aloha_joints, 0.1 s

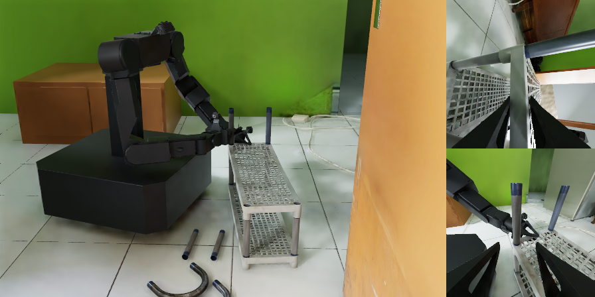R joints -8 1 33 -85 -4 53 5, 288 159 339, 8 99 -9, 100 -8 3, 60. L joints -6 -45 -34 80 114 -23 -1, 364 285 242, 86 -44 -25, 11 -31 94, 32. Camera 946 -1666 972, -32 88 -34, 94 34 0
[-0.109, -0.777, -0.594, 1.401, 1.985, -0.401, -0.013, 0.32, -0.143, 0.026, 0.577, -1.481, -0.078, 0.918, 0.088, 0.60]

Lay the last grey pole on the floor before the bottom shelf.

[-0.116, -0.779, -0.598, 1.403, 1.983, -0.385, -0.006, 0.27, -0.142, -0.011, 0.593, -1.443, -0.050, 0.901, 0.029, 0.62]
